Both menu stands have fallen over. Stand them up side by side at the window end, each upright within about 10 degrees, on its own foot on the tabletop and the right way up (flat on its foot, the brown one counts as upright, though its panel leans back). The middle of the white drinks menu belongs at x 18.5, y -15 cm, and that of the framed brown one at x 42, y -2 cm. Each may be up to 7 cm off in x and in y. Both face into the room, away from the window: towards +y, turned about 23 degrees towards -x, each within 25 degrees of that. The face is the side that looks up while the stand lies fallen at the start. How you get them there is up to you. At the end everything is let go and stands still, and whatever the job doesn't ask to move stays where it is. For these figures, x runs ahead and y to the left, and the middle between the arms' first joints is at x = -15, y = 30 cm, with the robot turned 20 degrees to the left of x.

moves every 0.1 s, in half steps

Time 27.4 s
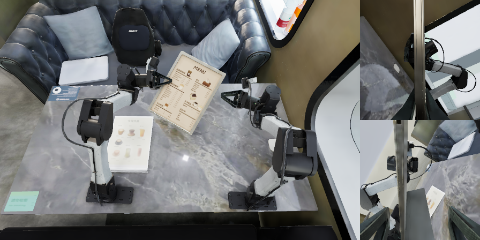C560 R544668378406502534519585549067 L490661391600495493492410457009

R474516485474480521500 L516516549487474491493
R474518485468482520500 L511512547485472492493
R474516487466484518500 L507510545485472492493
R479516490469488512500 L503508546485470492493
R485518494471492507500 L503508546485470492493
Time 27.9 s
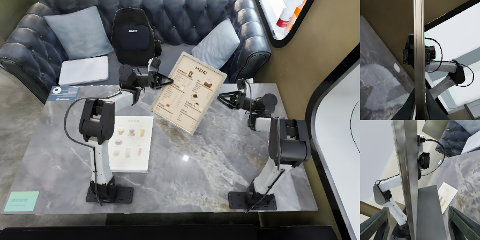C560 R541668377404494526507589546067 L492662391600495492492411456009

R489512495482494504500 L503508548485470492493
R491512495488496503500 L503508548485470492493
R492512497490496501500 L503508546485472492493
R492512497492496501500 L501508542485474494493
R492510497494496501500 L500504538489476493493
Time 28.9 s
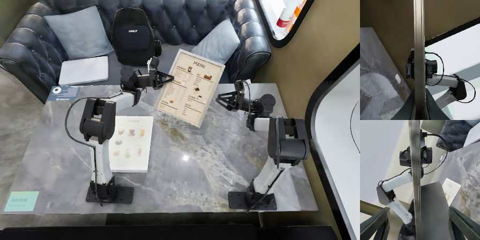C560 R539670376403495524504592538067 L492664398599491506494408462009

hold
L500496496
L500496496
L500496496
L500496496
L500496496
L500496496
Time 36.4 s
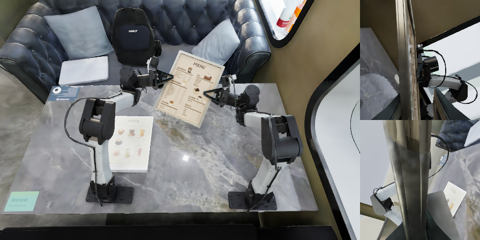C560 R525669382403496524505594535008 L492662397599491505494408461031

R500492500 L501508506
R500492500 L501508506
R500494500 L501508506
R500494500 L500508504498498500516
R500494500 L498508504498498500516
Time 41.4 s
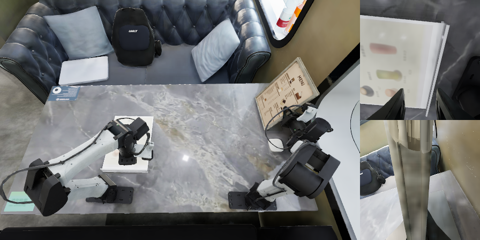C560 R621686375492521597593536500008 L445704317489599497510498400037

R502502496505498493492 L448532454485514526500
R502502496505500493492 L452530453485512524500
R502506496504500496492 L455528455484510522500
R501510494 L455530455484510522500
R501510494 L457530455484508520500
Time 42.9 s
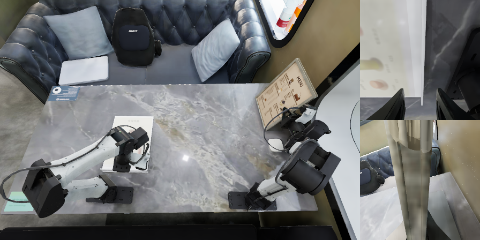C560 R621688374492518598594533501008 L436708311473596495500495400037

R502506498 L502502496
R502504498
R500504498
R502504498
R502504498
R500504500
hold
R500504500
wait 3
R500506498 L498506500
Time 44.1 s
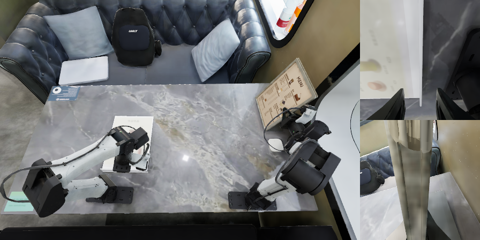C560 R621688374492518598594533502008 L436708310473596494500493400037

R500506498 L498514498
R502510498502500502492 L494530499500500500495
R502514496 L494540499502500498495
R504516496502500502492 L492542499502500498495
R504514498 L492540499
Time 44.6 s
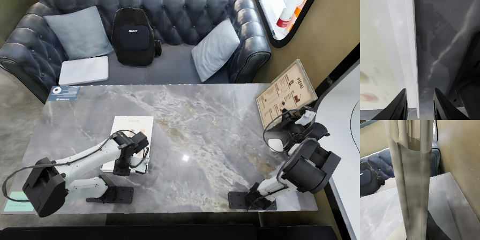C560 R621689373492516598594533502008 L435715308472596493499492400031

R504512500500500502514 L494532503
R504510500 L494528505
R502510500500500502516 L495518507
R500504502500498500506 L497512506
R502502498500498500521 L499506506502498500489
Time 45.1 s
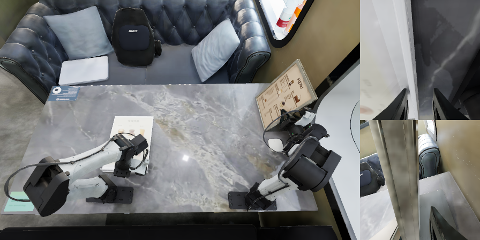C560 R622690373493516598594533502026 L434719308472596493498492400030

R501498492500498500519 L499506506502498500489
R501490474500498500518 L498506502502498500483
R497486456500498500510 L498506500500498500488
R495472440504496496509 L500506498500496498489
R493460436507492493505 L498506498498498500494
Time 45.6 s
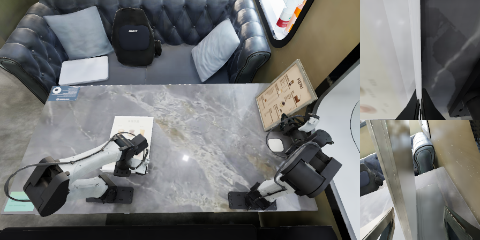C560 R624691367496518598593537497056 L434719309472596494498494400004

R488464449507490491500 L498504498
R484472464505490491500 L498504500
R482480482503490494500 L498498500
R485482492503490494500 L498494500
R485484496505492493500 L500480502504500498498
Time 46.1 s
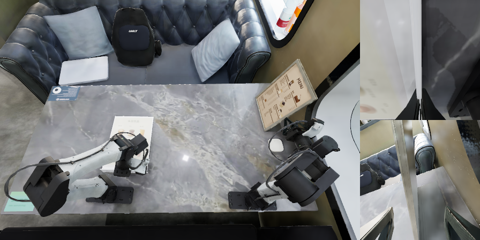C560 R624688359495517598593537498058 L434719309472596494499494400004

R488484497505492491500 L500466504508500499498
R490484497505494491500 L501468506508500497498
R490484499505494491500 L508464515514498496498
R492486499503496494500 L510460521520498496498
R496490498 L511456525524498495498
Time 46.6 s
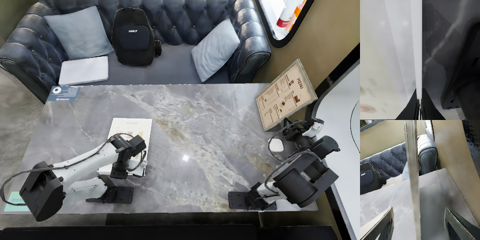C560 R623686359493516599594534501058 L432716305471595492498491400004

R498494500 L516458530528496495498
L514458533528496497498
L510460533528496497498
L508458535528494499498
L508458535528496499498
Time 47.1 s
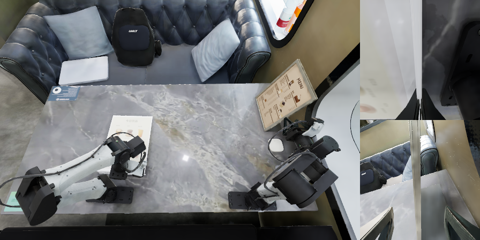C560 R623686359492515599594533502058 L433713305473596496498495400004

L508464535526496499498
L506470536526496499498
L506472534524496499498
L506472534522496499498
L506474534522496497498
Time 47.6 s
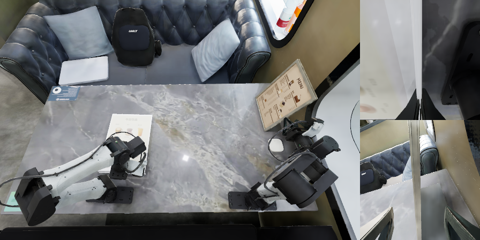C560 R623686359492516598594534502058 L433711306473596499498499400004

L506474534522496497498
L503478528518496500498
L500486518512498501498
L499494510506498501498
L498498504
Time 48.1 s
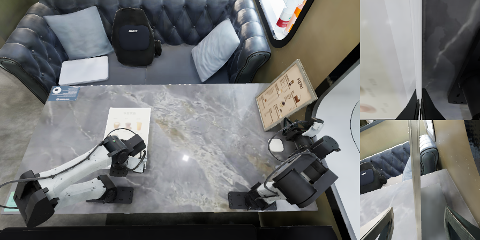C560 R623686359492516598594534502058 L434709309473596507500507400004

hold
hold
hold
R495492493496498502500 L511496505502504498498
R490484483492494503500 L517494510504508498498
R475452479490488503500 L537490522508516497498
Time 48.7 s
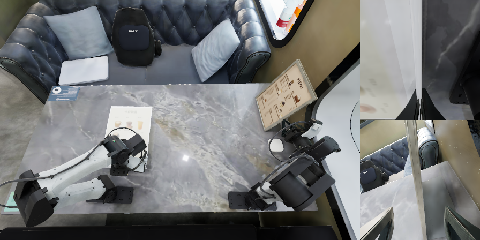C560 R621688357491521597592540500058 L435708310474596509499508400004

R463426478490482501500 L548488529510522497498
R464422486497480494500 L546490529509520495498
R463420494499480492505 L543490527511522495498
R454428501494478501505 L548492529511526495498
R446424504492478503500 L556490532513532494498
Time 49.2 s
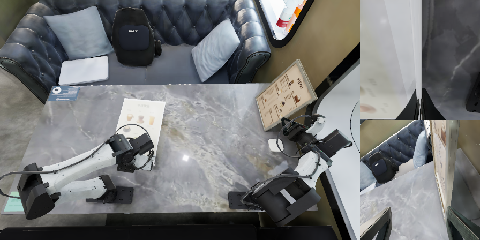C560 R614678353481532593587550501063 L444705315480596519487517402004

R441416511494474501500 L556490530513532494498
R435420512492474503500 L554492528511534495498
R435422512492474503500 L554494528511534495498
R457444511498482498500 L537496520508526497498
R459448507498482498500 L538498518508526497498
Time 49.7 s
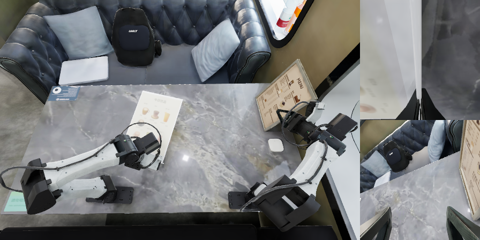C560 R600663353464539585582557508063 L455703321491595530471527408004

R448452502488480503500 L544498519509530495498
R438442503486476504500 L555496524513534494498
R438446503488474503500 L557498522513536494498
R437456497486474504500 L559498521513538494498
R439462495486476504500 L557500520512536497498
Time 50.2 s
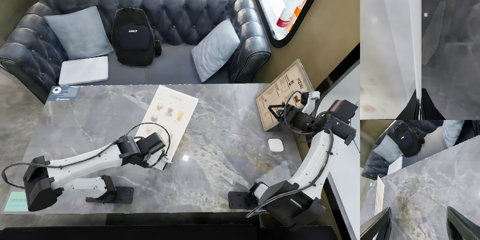C560 R587653351451545574576564511063 L465703325503592539459537416004

R437464491486474502500 L559504519512538497498
R434470483482474504500 L563506519514540496498
R444478486486478502500 L556506516512538497498
R457486493490482499500 L560512511512542497498
R463490494490486501500 L570518514514546496498
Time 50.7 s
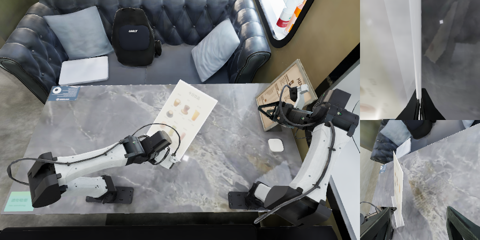C560 R573646345438552559572568515063 L479701332520585548447551432004

R478496499492490501500 L580524509513552494498
R491500505496494500500 L579536501512554499498
R497502508 L551538490504544504498
R497504510 L553536488504544504498
R497502510 L567530490508546497498
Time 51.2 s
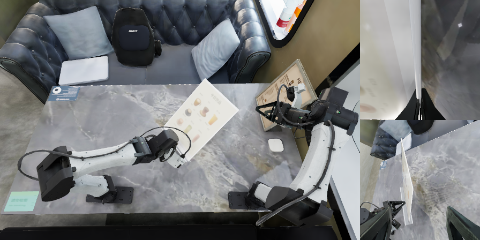C560 R571645344438554557572568515063 L492702336534579551437560451004

R497502508 L557526489504540498498
R499500508 L553528484504540500498
R498498504 L554522484504540496498
L559516485505538491498
L538520480500530498498
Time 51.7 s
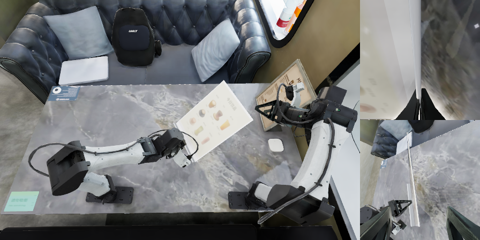C560 R571646345437554556571568515063 L504703339547572551433567468004

L534518480500528498498
L536512482502526496498
L540508483501526494498
L536508482501526494498
L536506482499524494498
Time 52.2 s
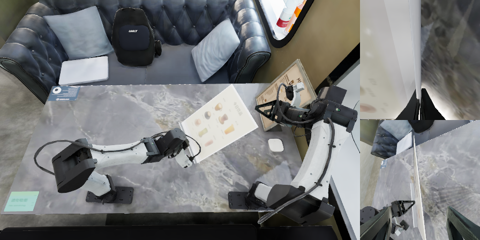C560 R571646345437554556571568515063 L508704339552570549431568476004

L532502482499522494498
L532502482499522494498
L536498484501522492498
L536496484499520490498
L530496484499518492498
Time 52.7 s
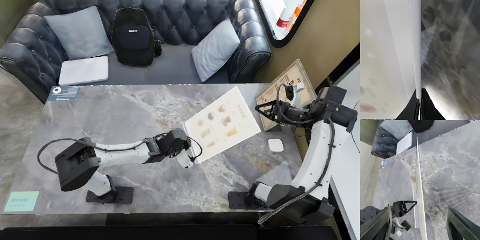C560 R571646345437554556571568515063 L511705339555568548430569481004

L526496483497518492498
L524494483497516492498
L522496483497516492498
L522496485497514494498
L522496485497514494498
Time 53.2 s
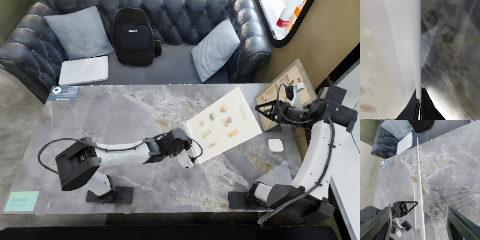C560 R571646345436553556571569515063 L512705339557568547431570483004

L517498486496512496498
L515496488498510496498
L511494493500506496498
L508494497
hold
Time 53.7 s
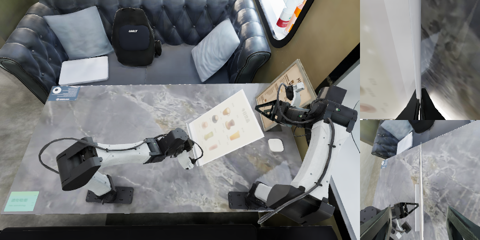C560 R571646345436553556571569515063 L514704337561567543431571485004

hold
hold
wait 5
R494506505
R491512509
R478526517496502504492
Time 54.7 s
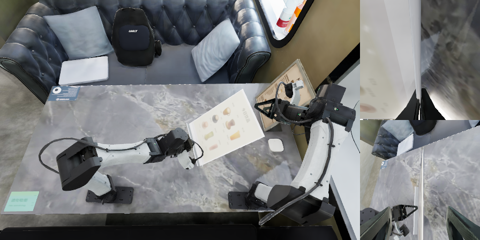C560 R570645348436552557572567520061 L514704337561567543431571485004

R470540518491504507492
R476538505487506508500
R480536500485508506491
R484536504488508503491
R482536504488506501495
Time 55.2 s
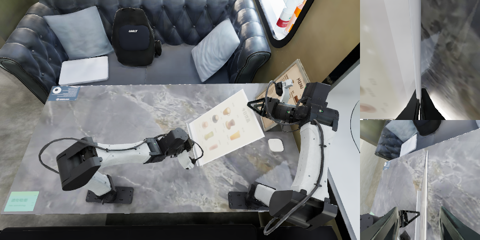C560 R565649352434550556569569521047 L514704337561567543431571485004

R492532499488508501500
R494530499490508499492
R494528499492506499492
R492530499492506499500
R494530499492506497500
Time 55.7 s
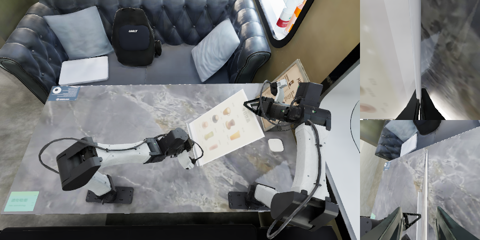C560 R562651354434550556569570519039 L514704337561567543431571485004

R496528496492506497500
R498526496492506497500
R498526498494506497500
R500524496494506497492
R503522494494506497492
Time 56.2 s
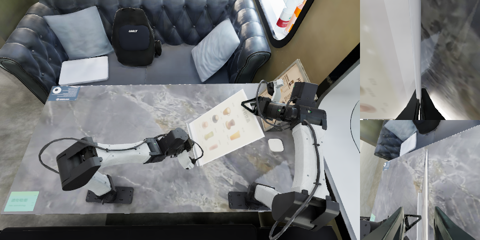C560 R560652355434550555569570518035 L514704337561567543431571485004

R505520491494506497500
R505520491496504496500
R505518491496504496500
R503518492496504496500
R503514494496504496482
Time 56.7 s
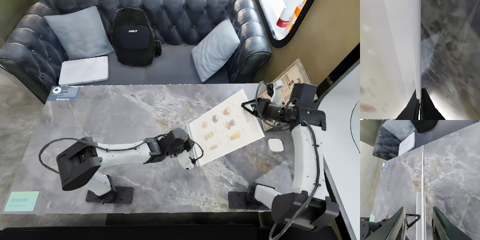C560 R561654355435552555569570516027 L514704337561567543431571485004

R504510496498502498482
R502506498498502500492
hold
hold
hold
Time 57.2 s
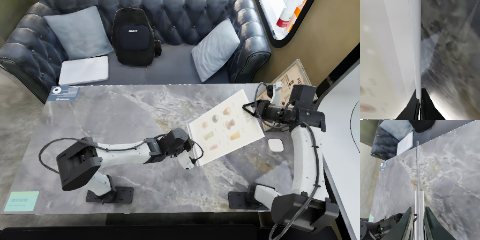C560 R561655354436553555570570515014 L514704337561567543431571485004

R500498500500500500492
R500500500500500500492
hold
hold
hold
hold
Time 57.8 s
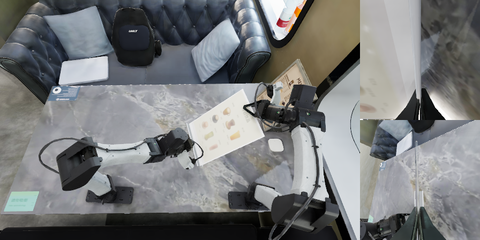C560 R561655354436553556570570514003 L515704337561567543431571485004

R498498500502498500496
hold
hold
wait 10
L498502500500500500514
L498500500500500500506
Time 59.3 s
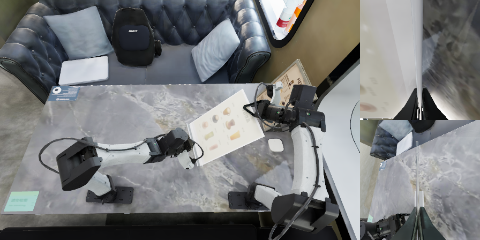C560 R561655354436553556571569515003 L515704337561567543432572485009

hold
L496506498
L498504498
L498506498
L498504498
L498504496498500500516
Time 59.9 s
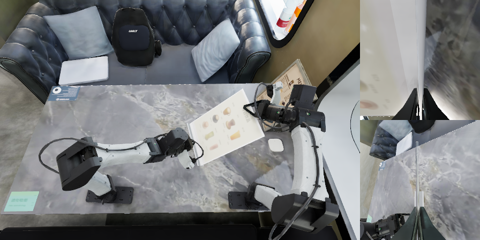C560 R561655354436553556571569515003 L515704337561566544432572485012

L498504496498500500516
L498504496498500500508
L498504498
L498504498
L498504496
L498504496498502500512
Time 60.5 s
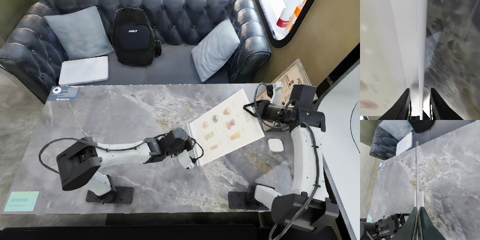C560 R561655354436553556571569516003 L515704337561566543432572485027

L495502494498502500512
L487492489500502502506
L478484484
L465468476
L456460471
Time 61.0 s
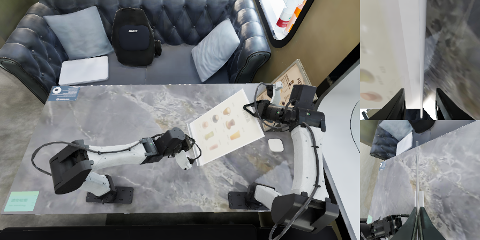C560 R561655354436553556571569515003 L511699335561567543432572485036

R513496494500502498498 L452448469500500500513
R527492491499504494498 L452442469500498500513
R527488493503504492498 L465456478502498500506
R552472494510508483498 L474454483502498500516
R573464488511512475498 L472450485502498502516
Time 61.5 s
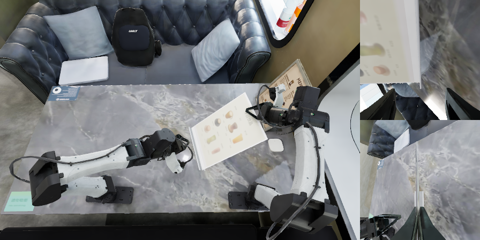C560 R565655351438556555572569510003 L502691328560569541430570484060

R585464486513514470498 L474438487504498500507
R591466487514514466498 L489432495507498493507
R595472485512516464498 L494446499505498493507
R597472483510516463498 L492462499
R573480490507510469498 L494472501
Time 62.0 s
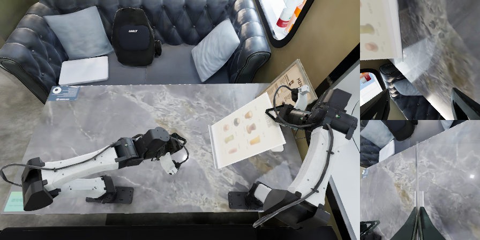C560 R580649346454562563581558503003 L499683326561568541431571485071

R575482485505510469498 L500476504504496498500
R582484480502514468498 L503480506
R596480475504518463498 L501484506
R574484481503512470498 L501486506
R574488477501510470498 L501486506
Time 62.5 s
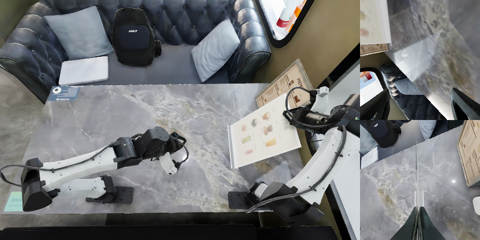C560 R592646342468566568588547496003 L499682326561568541432571484071

R581488473498512468498 L501488506
R593486467500514464498 L500494504
R596488463497512460498
R596492459495512460498
R579494467494508466498
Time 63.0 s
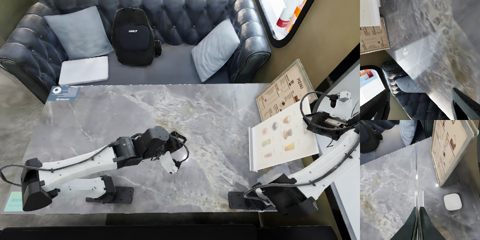C560 R609644336487569571594532486003 L499680326561567543432572485071

R578496463492506465498
R580498459492506465498
R567498466492504469498
R563500467490502469498
R561498467491500471498
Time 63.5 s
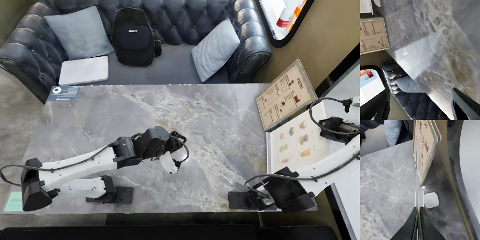C560 R620643331499571571596519482003 L499680326561567543432572485071

R562500465489502471498
R551502470489500475498
R543504473490500479498
R539502475490502479498
R539502475490502481498
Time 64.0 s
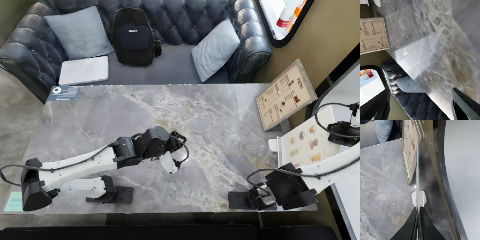C560 R626644327505572569597512481003 L499680326561567543432572485071

R537502476490502481498
R540502477492502481498
R536502480492502481498
R534506480492502483498
R530512480490502487498
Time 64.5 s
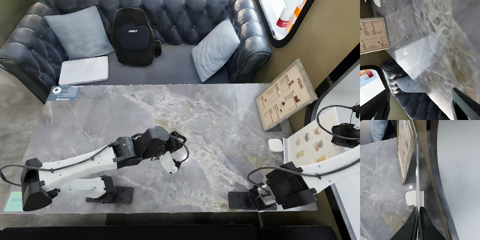C560 R629644326509572569598507481003 L499680326561567543432572485071

R526512481491502489498
R522512483491502491498
R520512484491502491498
R520512484491502491498
R520512484491502491498
R520514484491502493498
